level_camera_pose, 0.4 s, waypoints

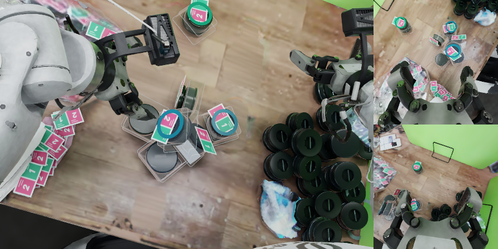R 429 619 345, -15 59 80, 98 -2 20, 120. L 112 677 267, 66 73 20, 29 0 -96, 111. Camera 861, 26 92 28, 96 -27 0
R607655336485559580598498520120 L528669317566573520529500404111

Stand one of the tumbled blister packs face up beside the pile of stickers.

L544679307565575493494496400110
